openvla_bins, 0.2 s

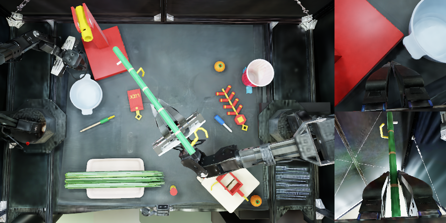R -24 -15 625, -57 -78 -27, -80 60 -2, 13. L -324 -173 990, 51 30 80, -42 90 -7, 0. Camera 1005, 2 -6 -100

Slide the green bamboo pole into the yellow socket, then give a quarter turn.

128 128 128 128 128 128 0 128 128 128 128 128 128 0
